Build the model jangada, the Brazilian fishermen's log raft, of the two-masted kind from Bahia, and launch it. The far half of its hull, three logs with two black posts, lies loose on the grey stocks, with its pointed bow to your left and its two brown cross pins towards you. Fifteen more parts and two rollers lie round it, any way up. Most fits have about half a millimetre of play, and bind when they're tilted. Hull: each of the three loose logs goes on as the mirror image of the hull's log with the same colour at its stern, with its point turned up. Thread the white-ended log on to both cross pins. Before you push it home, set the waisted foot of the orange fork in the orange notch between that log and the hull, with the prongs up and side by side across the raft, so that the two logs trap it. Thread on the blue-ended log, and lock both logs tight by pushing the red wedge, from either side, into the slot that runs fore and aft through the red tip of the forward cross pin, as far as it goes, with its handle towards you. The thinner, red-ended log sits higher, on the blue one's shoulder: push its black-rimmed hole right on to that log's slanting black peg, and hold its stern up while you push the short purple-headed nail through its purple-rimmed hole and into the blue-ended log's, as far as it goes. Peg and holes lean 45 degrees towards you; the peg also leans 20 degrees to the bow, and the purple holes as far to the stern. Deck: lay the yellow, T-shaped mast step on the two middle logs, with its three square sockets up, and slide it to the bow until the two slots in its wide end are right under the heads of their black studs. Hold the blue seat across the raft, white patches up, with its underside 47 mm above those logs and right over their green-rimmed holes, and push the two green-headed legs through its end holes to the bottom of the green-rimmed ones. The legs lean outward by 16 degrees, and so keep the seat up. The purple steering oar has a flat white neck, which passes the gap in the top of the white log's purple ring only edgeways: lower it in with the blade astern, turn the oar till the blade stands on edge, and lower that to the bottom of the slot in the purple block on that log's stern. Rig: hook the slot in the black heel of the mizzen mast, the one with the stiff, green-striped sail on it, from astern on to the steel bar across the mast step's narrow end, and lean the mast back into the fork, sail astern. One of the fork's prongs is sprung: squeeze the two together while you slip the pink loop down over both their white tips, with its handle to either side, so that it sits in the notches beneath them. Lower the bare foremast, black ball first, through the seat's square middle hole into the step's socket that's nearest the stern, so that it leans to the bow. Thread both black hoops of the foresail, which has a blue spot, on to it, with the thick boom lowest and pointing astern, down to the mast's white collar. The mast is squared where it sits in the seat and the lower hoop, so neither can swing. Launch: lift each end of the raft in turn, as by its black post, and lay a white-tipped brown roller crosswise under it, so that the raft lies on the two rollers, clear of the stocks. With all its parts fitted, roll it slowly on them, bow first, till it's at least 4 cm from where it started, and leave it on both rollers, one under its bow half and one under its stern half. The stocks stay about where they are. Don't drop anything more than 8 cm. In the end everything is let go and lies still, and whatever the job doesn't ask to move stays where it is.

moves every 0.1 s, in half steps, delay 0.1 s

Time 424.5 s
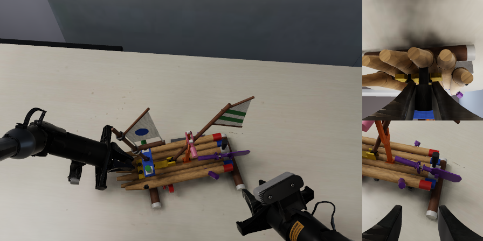C557 R536648305465556575591500542035 L466668326576565504495499600016

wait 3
L500506502
L500510504
L504510504500498500490
L507510505502498498490
L513510507
L519506512
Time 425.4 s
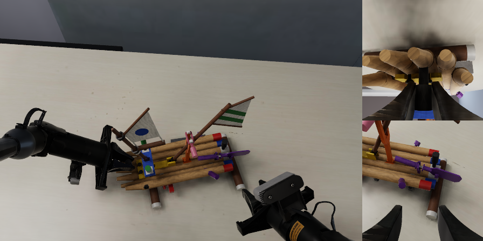C557 R536648305465556575591500542035 L466668326576565504495499600016

L523506512
L525506512
L525506514
L527506513
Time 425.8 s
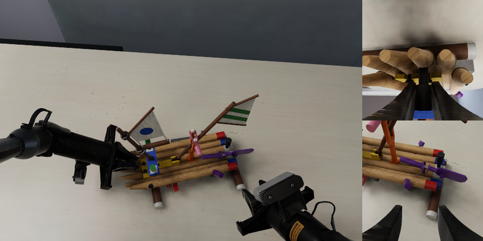C557 R536648305465556575591500542035 L470668327576564505495499600016

L527506513
L527506513
L527506513
L527506513
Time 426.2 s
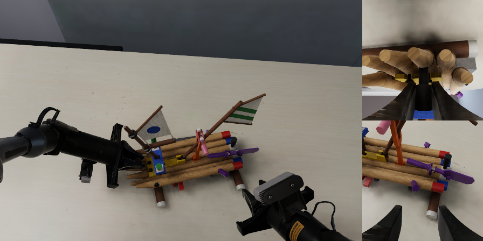C557 R536648305465556575591500542035 L473668327576564505495499600016

L527506513
L525506514
L521506512
L519508510500500502490
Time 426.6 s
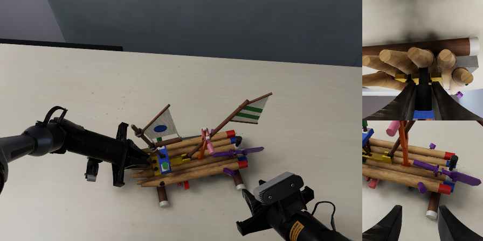C557 R536648305465556575591500542035 L476668328576565505495499600016

L517508508499500506490
L517504506500502504490
L513500505500500500490
L506500503
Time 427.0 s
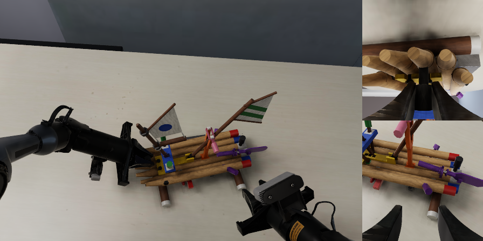C557 R536648305465556575591500542035 L478668329576565505495499600016

L506500503
L506500503
L504500504
L506500503
L506500503
L504500504
L504500504
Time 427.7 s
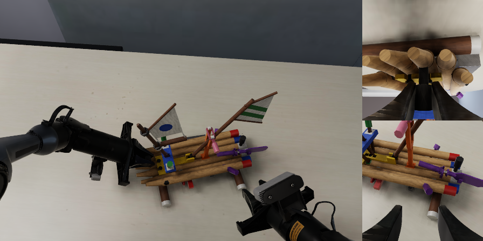C557 R536648305465556575591500542035 L479668329576565504495499600016

hold
hold
hold
hold
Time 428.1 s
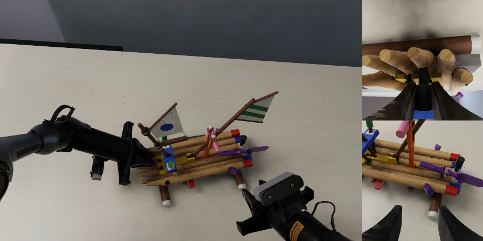C557 R536648305465556575591500542035 L479668329576565504495499600016

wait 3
L496506502500500502490
L492510505500500504490
L490508505499500506490
L488508503499500508490
L484504498499500506490
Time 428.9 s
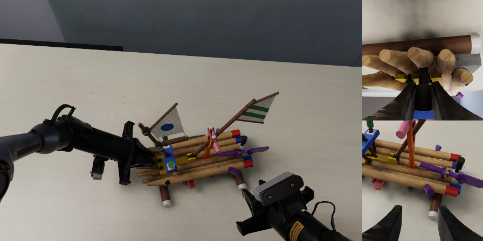C557 R536648305465556575591500542035 L479668329576565504496499600016

L481500492
L483500488500500502490
L480500486
L479500488
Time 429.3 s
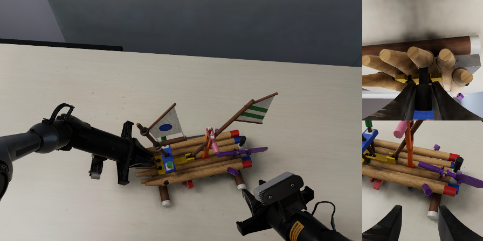C557 R536648305465556575591500542035 L478668329575566503496499600016

L479500488
L479500488
L485500491
L491500495
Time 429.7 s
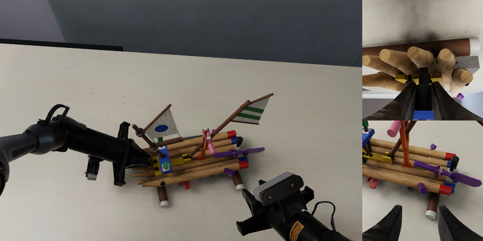C557 R536648305465556575591500542035 L476668328575566503496499600016

L493502495
L493500495
L493500495
L493500495
L493500495
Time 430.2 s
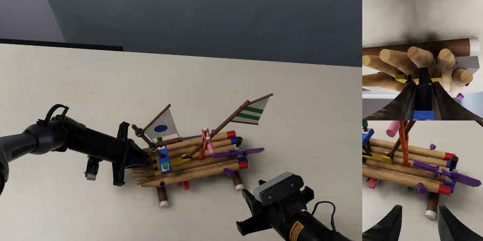C557 R536648305465556575591500542035 L476668328575566503496499600016

L494500497
L496502496
L498500496
hold
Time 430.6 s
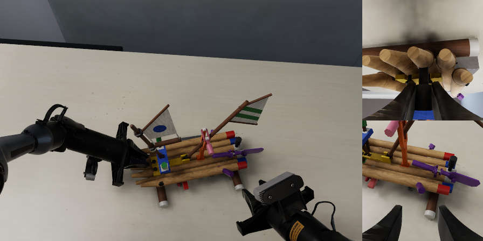C557 R536648305465556575591500542035 L475668328575566503496499600016

hold
hold
hold
hold
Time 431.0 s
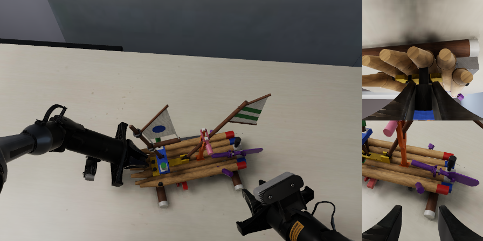C557 R536648305465556575591500542035 L475668328575567503496499600016

L496502502498498502490
L494504503498496504490
L492504503499496506490
L490506503499498506490
L486504497
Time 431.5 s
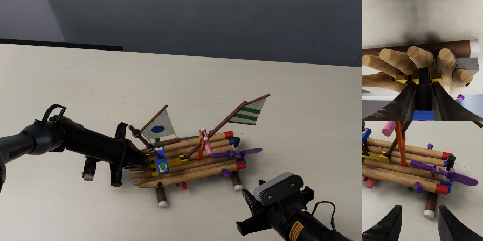C557 R536648305465556575591500542035 L474668328574568503496499600016

L483500492500502502490
L483502492
L483502492
L483500492
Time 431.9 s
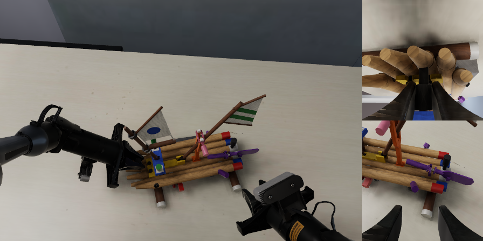C557 R536648305465556575591500542035 L472668327573569503496499600016

L483502492
L485500493
L485502493
L485502493
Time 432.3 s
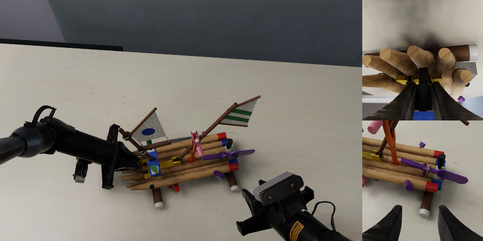C557 R536648305465556575591500542035 L469668326572569503496499600016

L483500492
L485500491
L485500493500502496490
L492500499
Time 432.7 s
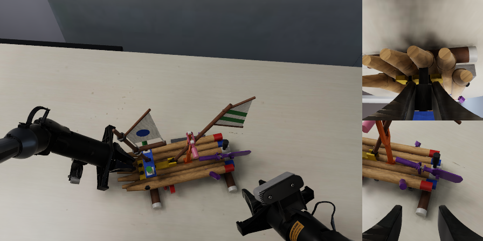C557 R536648305465556575591500542035 L466668325573569503496499600016

L498500502500500496490
L502500502
L504502504
L504502502
